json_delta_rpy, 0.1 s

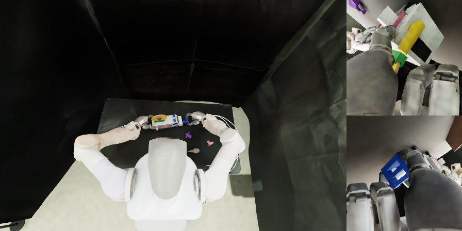R 511 -171 38, -10 54 -84, -98 -22 -2, 44, tips -50 -71 201, -48 -128 201, -22 -78 98, -3 -80 91, 16 -86 80. L 467 131 81, 9 -58 -81, 98 18 -2, 73, tips -54 57 198, -54 146 198, -25 78 97, -3 80 94, 15 86 83. Camera -11 -22 1219, 44 -1 -90, 1 -100 2

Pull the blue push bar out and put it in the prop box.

{"right": {"position": {"x": -16.7, "y": -6.9, "z": 17.0}, "rotation": {"roll": -3.6, "pitch": -1.8, "yaw": 3.5}, "grip": 0.27}, "left": {"grip": 0.55}}
